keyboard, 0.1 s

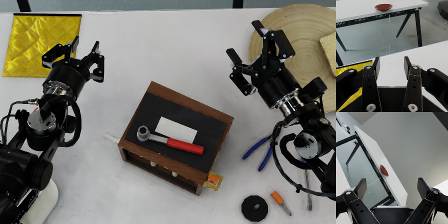R 150 929 493, -51 -1 86, 49 -83 27, 87. L -183 1020 519, 23 40 89, 96 4 -27, 44. Camera 1175, 0 94 33, 100 0 0

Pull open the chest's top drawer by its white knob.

L> d7 r5 s11 k1 e1 x14
